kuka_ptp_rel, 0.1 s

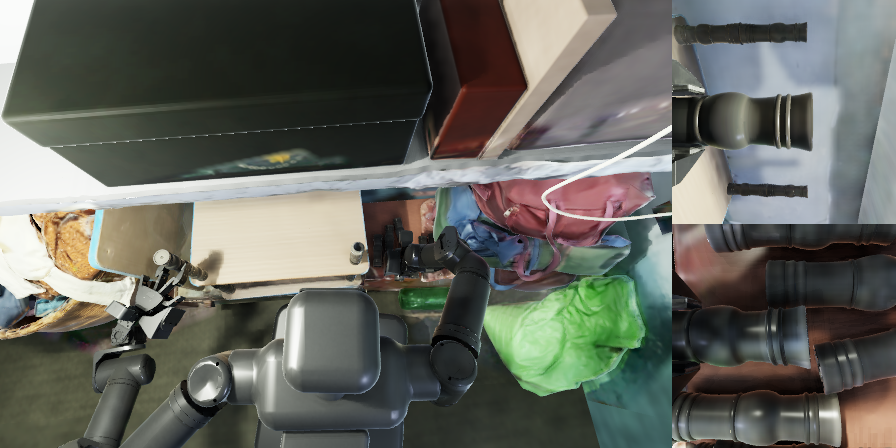R joints 114 -154 -33 -70 -150 9 -17, 332 -268 -282, 0 0 -100, -9 -100 0, 37. L joints 88 45 46 -117 65 -35 -37, 274 436 181, 88 -47 0, -47 -88 0, 37. Camera 63 -17 1113, 33 1 -94, -2 -100 -1

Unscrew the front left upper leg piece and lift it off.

R: PTP_REL {A1 0.94, A2 -0.65, A3 -0.04, A4 1.71, A5 -0.10, A6 0.45, A7 0.64}
R: GRIP(0.0)
L: PTP_REL {A1 -0.07, A2 0.09, A3 -0.03, A4 -0.01, A5 -0.07, A6 -0.08, A7 -0.14}
L: GRIP(0.0)
